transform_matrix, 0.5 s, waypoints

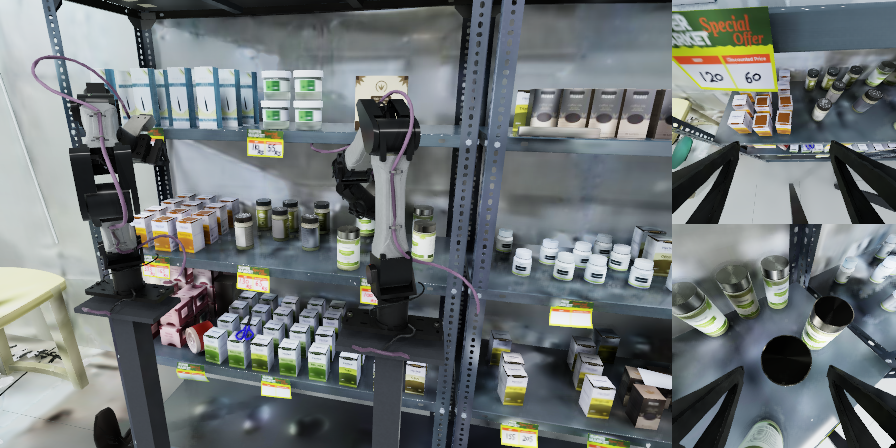R 392 -236 135, 66 -44 -61, -55 -84 0, 86. L 192 356 308, 84 1 -54, 0 -100 -2, 90. Camera -730 -366 477, 93 22 -31, 23 -97 0
right matrix: 0.515 -0.550 0.657 0.392 -0.336 -0.835 -0.436 -0.236 0.789 0.004 -0.615 0.135; gripper: 0.086
left matrix: 0.537 -0.004 0.843 0.192 -0.021 -1.000 0.009 0.356 0.843 -0.022 -0.537 0.308; gripper: 0.090

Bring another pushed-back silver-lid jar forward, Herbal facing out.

right matrix: 0.484 -0.575 0.659 0.396 -0.326 -0.818 -0.475 -0.240 0.812 0.015 -0.583 0.138
